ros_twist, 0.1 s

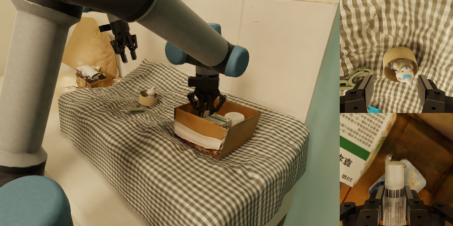R 599 -89 241, -3 -8 -100, -50 86 -5, 19. L 611 361 341, 5 -30 -95, 98 21 -1, 48. Camera -44 -591 699, 60 64 -48, 73 -69 0

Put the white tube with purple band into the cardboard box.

right_twist: {linear: {x: 0.000, y: 0.000, z: 0.000}, angular: {x: 0.00, y: 0.00, z: 0.00}}
right_gripper: {position: 0.000}
left_twist: {linear: {x: 0.000, y: 0.000, z: 0.000}, angular: {x: 0.00, y: 0.00, z: 0.00}}
left_gripper: {position: 0.048}
